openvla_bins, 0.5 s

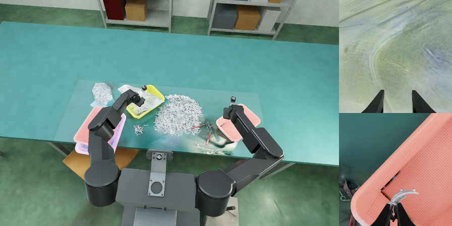R 382 24 1278, 2 24 97, 99 14 -5, 7. L -199 -76 1393, 23 20 95, 78 55 -30, 26. Camera 1229, 2 -52 -85

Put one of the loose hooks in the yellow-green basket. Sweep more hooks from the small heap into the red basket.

171 129 148 137 130 128 0 136 149 84 124 124 131 67
